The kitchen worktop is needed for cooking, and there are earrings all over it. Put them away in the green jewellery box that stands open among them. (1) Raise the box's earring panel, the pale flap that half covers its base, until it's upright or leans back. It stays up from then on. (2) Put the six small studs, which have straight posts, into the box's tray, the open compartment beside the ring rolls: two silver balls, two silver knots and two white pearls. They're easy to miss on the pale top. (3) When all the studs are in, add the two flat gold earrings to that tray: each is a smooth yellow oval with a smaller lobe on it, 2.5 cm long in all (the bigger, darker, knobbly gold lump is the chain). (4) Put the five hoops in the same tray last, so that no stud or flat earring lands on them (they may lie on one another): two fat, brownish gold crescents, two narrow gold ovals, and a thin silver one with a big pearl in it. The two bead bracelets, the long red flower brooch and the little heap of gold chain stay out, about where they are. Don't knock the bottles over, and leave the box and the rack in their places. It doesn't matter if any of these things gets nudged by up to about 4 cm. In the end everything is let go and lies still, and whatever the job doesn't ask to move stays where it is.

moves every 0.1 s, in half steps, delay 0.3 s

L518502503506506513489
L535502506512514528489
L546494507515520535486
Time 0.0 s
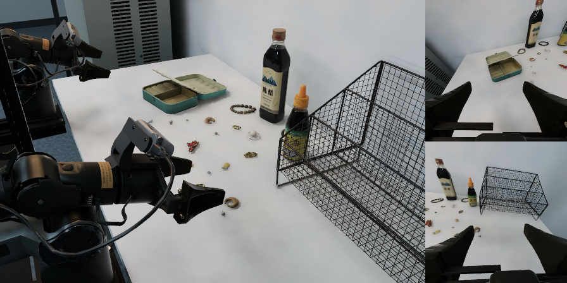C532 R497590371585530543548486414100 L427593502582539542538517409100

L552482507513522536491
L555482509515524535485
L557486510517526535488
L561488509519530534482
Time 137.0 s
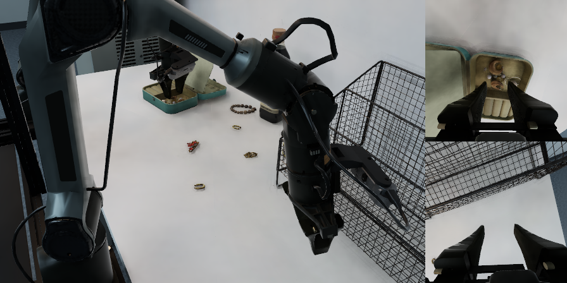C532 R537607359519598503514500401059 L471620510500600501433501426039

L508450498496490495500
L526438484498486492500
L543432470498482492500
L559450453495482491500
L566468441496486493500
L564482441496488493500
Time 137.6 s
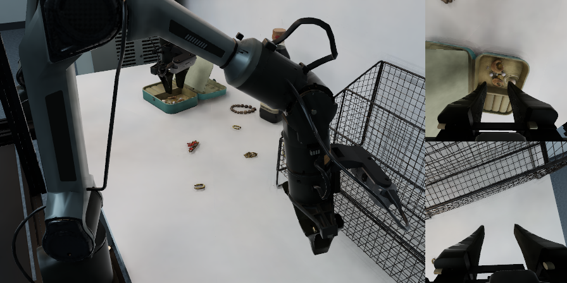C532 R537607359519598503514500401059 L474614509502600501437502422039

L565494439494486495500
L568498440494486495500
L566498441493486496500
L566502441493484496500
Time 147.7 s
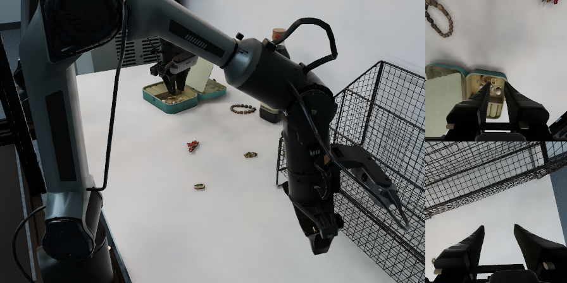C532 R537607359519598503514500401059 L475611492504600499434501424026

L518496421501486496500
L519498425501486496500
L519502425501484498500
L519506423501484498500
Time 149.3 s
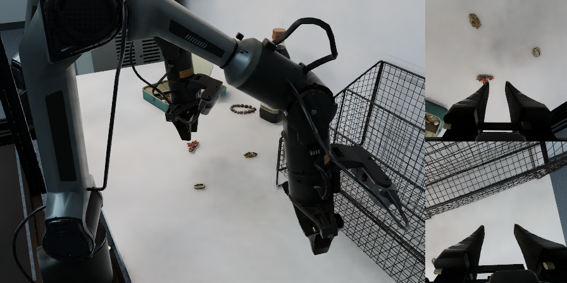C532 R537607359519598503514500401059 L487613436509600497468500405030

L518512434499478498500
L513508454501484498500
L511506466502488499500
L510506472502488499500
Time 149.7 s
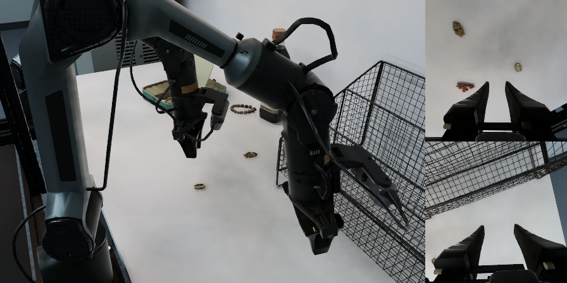C532 R537607359519598503514500401059 L489615422510599495481498402030

L511506474500490500500
L508506477501490498500
L507504483501492498500
L506504486501494498500
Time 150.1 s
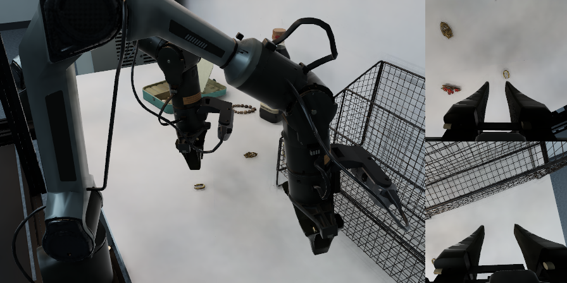C532 R537607359519598503514500401059 L491616415511599495488497401030

L507504489
L507504489502496499500
L507502489502496499500
L506502492
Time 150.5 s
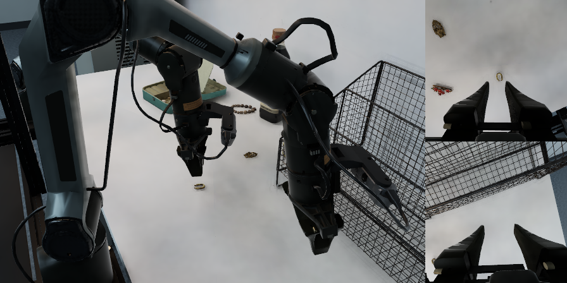C532 R537607359519598503514500401059 L491616412511599495492496400030

L506502498
L503502503
L504500505
L504500505
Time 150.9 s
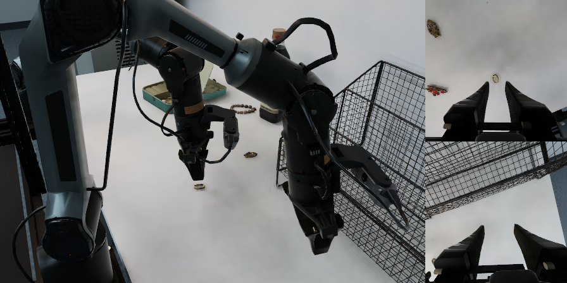C532 R537607359519598503514500401059 L492617409511599495494495400030

L504500505
L504500505
L504502505
L504502505
L503502503
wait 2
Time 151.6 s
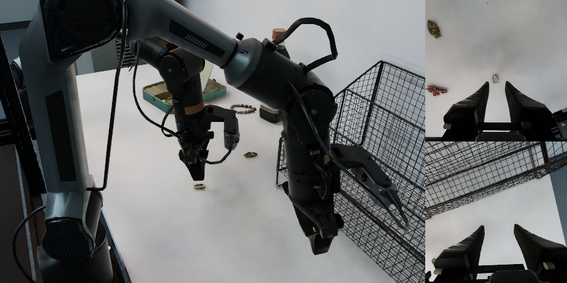C532 R537607359519598503514500401059 L492617410511599496494496400030

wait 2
L501516504503498503500
L500532506506498507500
L500530506506498507500
L498532507504498505500
L499528504504498505500
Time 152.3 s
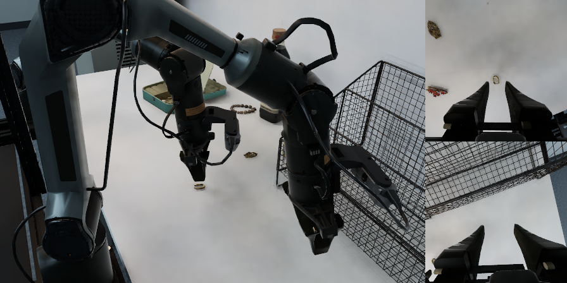C532 R537607359519598503514500401059 L493619410510599497495498400030

L501526504
L503518503
L502516501
L502514501
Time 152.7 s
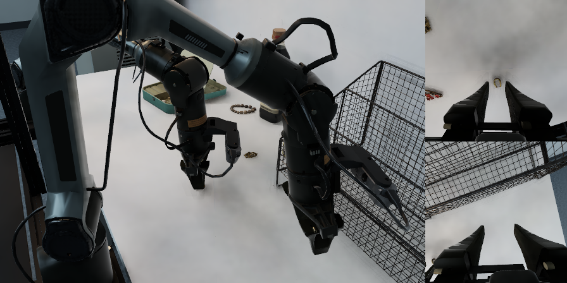C532 R537607359519598503514500401059 L492624411507600500495500400030

L502516501
L502514501
L502516501500500500495
L501518502500500500495
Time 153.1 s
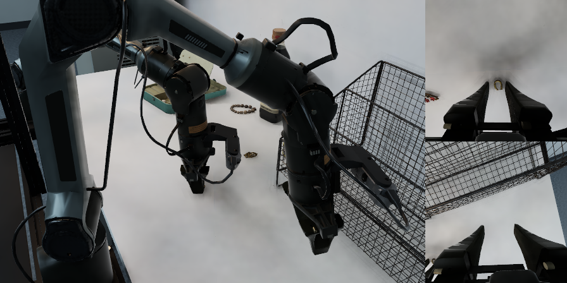C532 R537607359519598503514500401059 L492626411506600500495501400030

L501516504500500500492
L501514504501500502492
L500512506501500502492
L500510506501500502492
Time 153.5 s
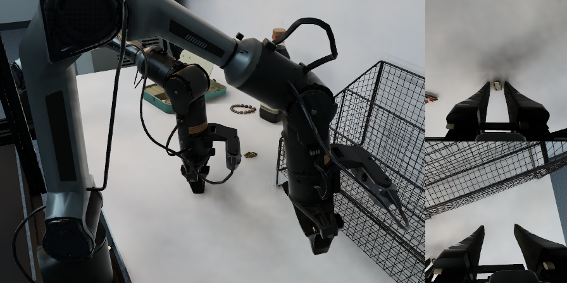C532 R537607359519598503514500401059 L492626410507600500495500400025

L498510507501500502492
L498510507501500502493
L498510507501500502495
L500510506501500502495
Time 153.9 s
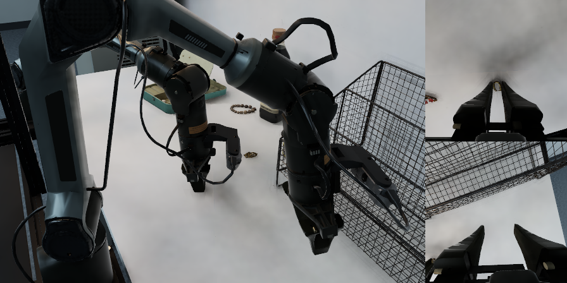C532 R537607359519598503514500401059 L492626410507600500495500400015

L498510507501500502506
L497510505
L497510505
L497510505
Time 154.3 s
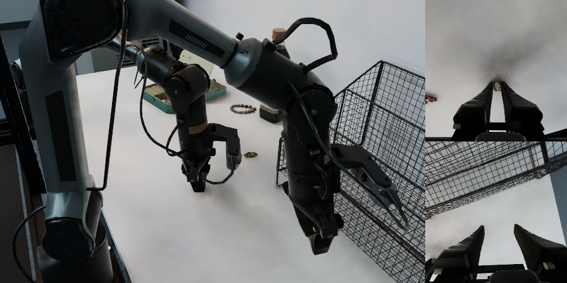C532 R537607359519598503514500401059 L492626410507600500495500400015

L497510505
L497510505
L497510505
L497510503
L497508503
L497508503
L497508503
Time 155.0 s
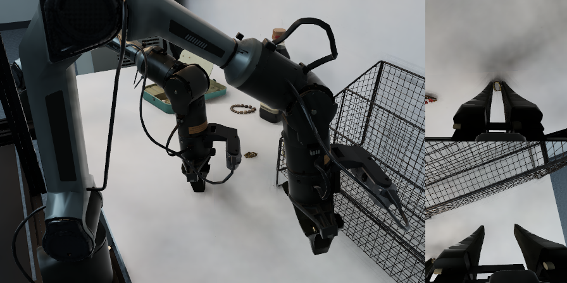C532 R537607359519598503514500401059 L492626410508600499495500400015

L497508503
L497508503
L497508503
L499508502
L499508502
L499506502
L499506502
L499506502
L498468507499506498500
L498430509498512494500
L495420531498516494500
L495410547498516492500
L493426567498514494500
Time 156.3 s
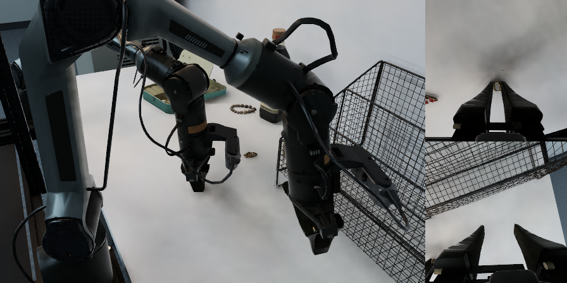C532 R537607359519598503514500401059 L491625411507600500492500400015

L491446574499512498500
L491458574499512498500
L495462573497512497500
L495464573497512497500
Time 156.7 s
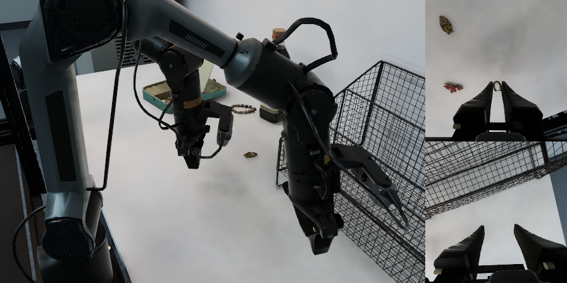C532 R537607359519598503514500401059 L488616422506600501484502401015

L497466572497512497500
L495468573496510495500
L495468573496508493500
L497468572496508493500
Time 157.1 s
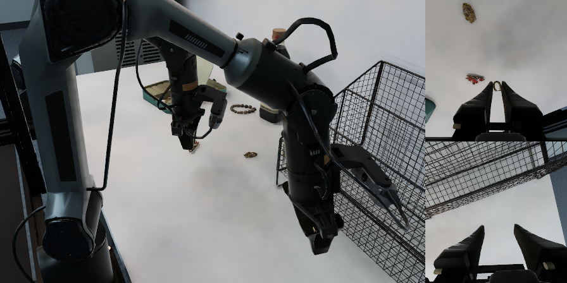C532 R537607359519598503514500401059 L485614437502600502478503403015

L497470574496508493500
L497472574495508491500
L497472574497506490500
L497474574497506490500
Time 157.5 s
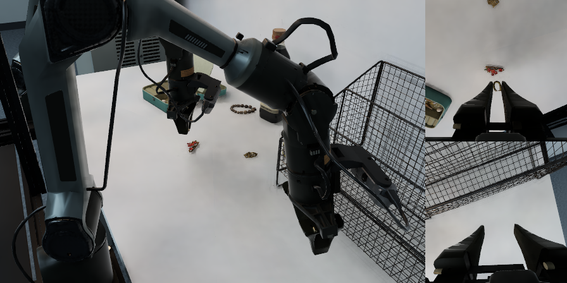C532 R537607359519598503514500401059 L482613449501600502474502404015

L496474576498504492500
L498476576498504492500
L498478576498504492500
L498478576497504490500
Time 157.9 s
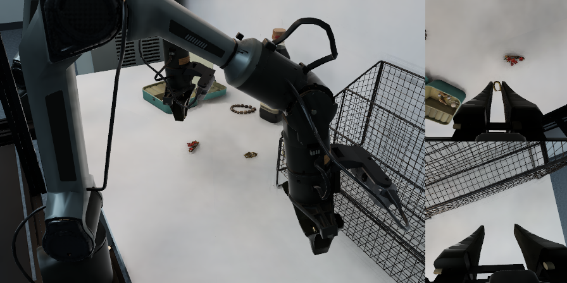C532 R537607359519598503514500401059 L479612464501600502470502404015

L498480576497502490500
L496480578499502490500
L496480578500502492500
L498480578500502492500
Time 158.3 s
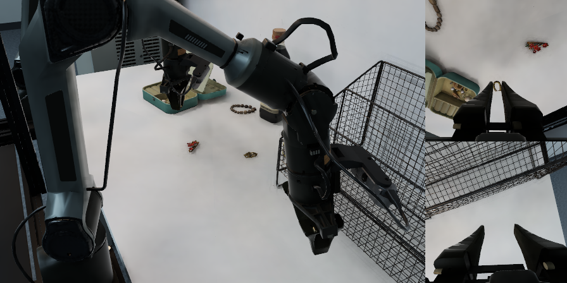C532 R537607359519598503514500401059 L476612478500600501469501405015

L498486578500502492500
L499492580499500490500
L498496578499500490500
L502512562500502492500
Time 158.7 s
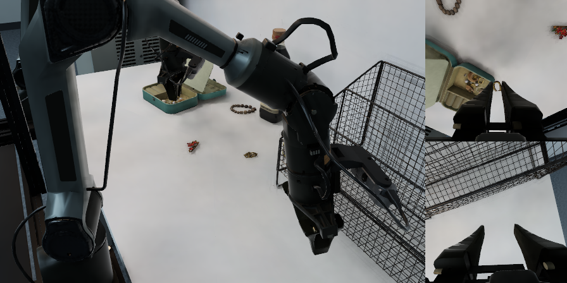C532 R537607359519598503514500401059 L473613492500600500469500405015

L504528547502504491500
L507534525500502494500
L512532511500502494500
L516512504500500494514
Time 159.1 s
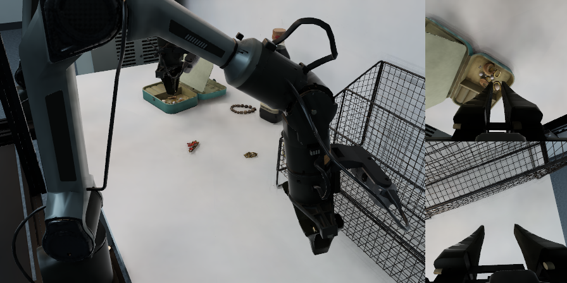C532 R537607359519598503514500401059 L470616503501600500468500405015

L517498501500500492510
L517490501500498492500
L515488500500498494500
L513488500500498494500
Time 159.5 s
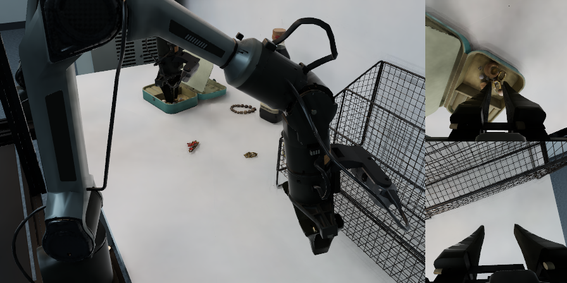C532 R537607359519598503514500401059 L470622505501600500467500406026

L513488500500498494500
L513460500500498494500
L515434502500498494500
L517396501502498487500
L518366503505498482500
L506368500506498479507
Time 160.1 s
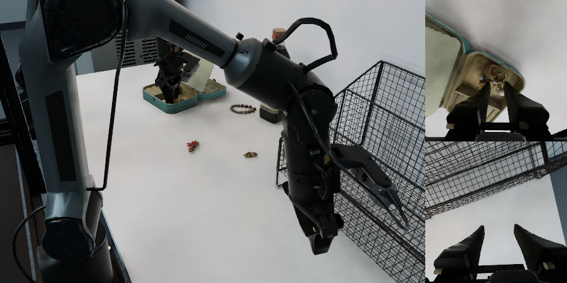C532 R537607359519598503514500401059 L470620504501600499467500406026

L493382498506498479507
L466420491505498482518
L450450488506498484515
L457474490503498489508
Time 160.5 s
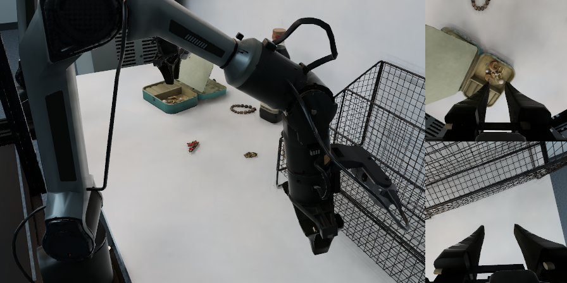C532 R537607359519598503514500401059 L471603504510600501467504406032

L467482493504498486524
L475482495504500484523
L477482494504500484511
L484482494504500486500
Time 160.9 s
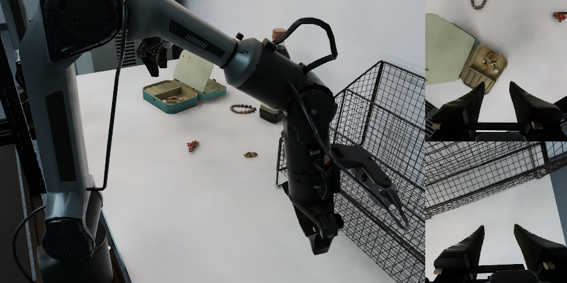C532 R537607359519598503514500401059 L462599502512599502468506406052

L490482495504498486500
L494482495502498487500
L497482497502500487500
L497482497502500487500
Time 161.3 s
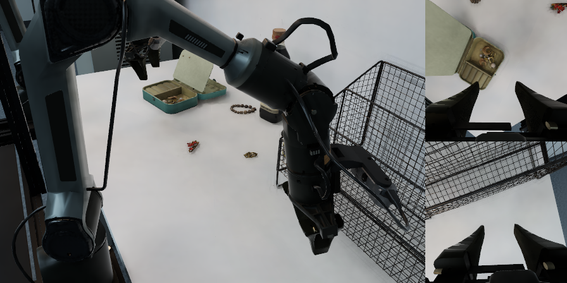C532 R537607359519598503514500401059 L456599500516599504468509406069

L499482496502500487500
L499482496503498489500
L506482498501498489500
L510482499502498491500
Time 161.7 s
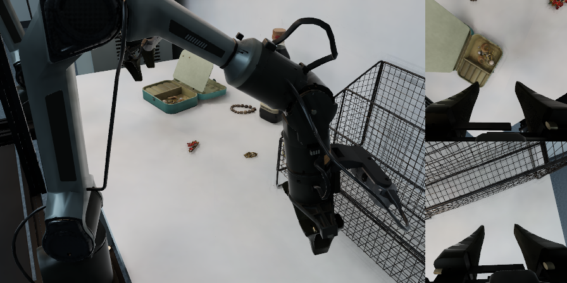C532 R537607359519598503514500401059 L453600500518598504468510406069

L513480500502500491500
L513480500502500491500
L513480500502498491500
L513480500502498491500
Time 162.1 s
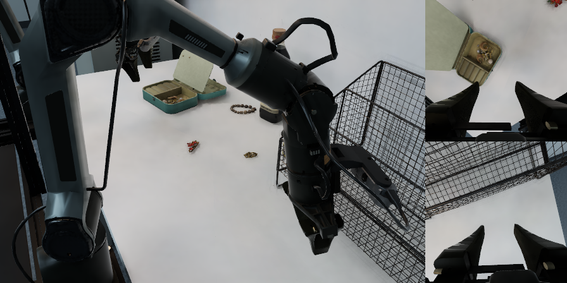C532 R537607359519598503514500401059 L452600499519598505468511406069

L513480500502500491500
L513480500502498491500
L513480500502498491500
L513482500502498491500
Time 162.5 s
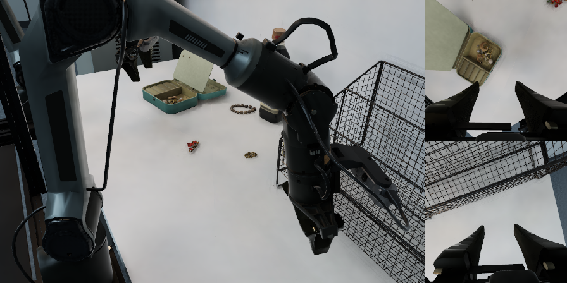C532 R537607359519598503514500401059 L452600499519598505468511406069

L513482500502498491500
L513480500502498491500
L513480502502498491500
L513480502502498491500
